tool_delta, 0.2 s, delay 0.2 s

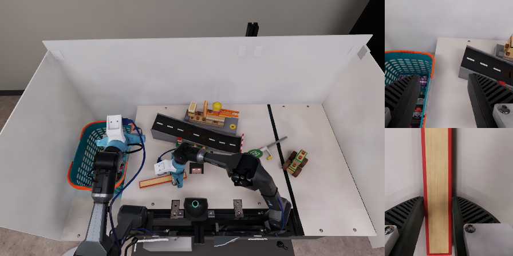R -110 991 383, -25 97 -5, -22 0 97, 31. L -267 701 459, -7 57 82, 100 1 8, 56. Camera 1006, -2 83 56, 100 2 0

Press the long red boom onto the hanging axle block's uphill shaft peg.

R501514460502508507469 L500494473503515523490
